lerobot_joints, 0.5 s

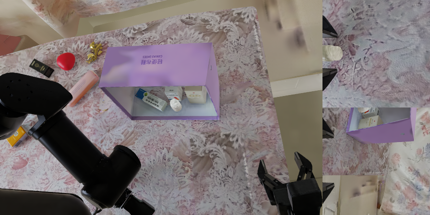R joints 21 -87 59 -129 -42 -31 -45, 252 -270 170, 85 23 -47, 26 -96 0, 69. L joints -77 10 -141 -121 71 74 23, 192 181 23, 17 25 -95, -82 57 0, 50. Camera 155 -198 890, 29 28 -91, 8 -96 -27
{"right_j1.pos": 21.2, "right_j2.pos": -87.5, "right_j3.pos": 58.6, "right_j4.pos": -128.6, "right_j5.pos": -42.4, "right_j6.pos": -31.1, "right_j7.pos": -44.6, "right_grip.pos": 65, "left_j1.pos": -77.1, "left_j2.pos": 10.0, "left_j3.pos": -140.9, "left_j4.pos": -120.9, "left_j5.pos": 70.8, "left_j6.pos": 73.9, "left_j7.pos": 23.2, "left_grip.pos": 47}

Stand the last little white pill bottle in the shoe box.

{"right_j1.pos": 21.2, "right_j2.pos": -87.5, "right_j3.pos": 58.6, "right_j4.pos": -128.6, "right_j5.pos": -42.4, "right_j6.pos": -31.1, "right_j7.pos": -44.6, "right_grip.pos": 65, "left_j1.pos": -77.0, "left_j2.pos": 9.8, "left_j3.pos": -141.0, "left_j4.pos": -120.9, "left_j5.pos": 70.6, "left_j6.pos": 74.0, "left_j7.pos": 23.2, "left_grip.pos": 0}
